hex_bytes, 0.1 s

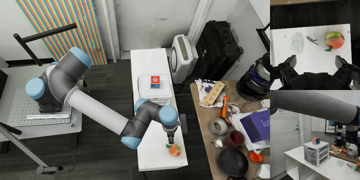R 186 957 238, 19 98 0, -1 0 -100, 85. Camera 1134, -1 89 46, 100 1 0

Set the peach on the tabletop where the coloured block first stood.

8158E18E780783C7F2000
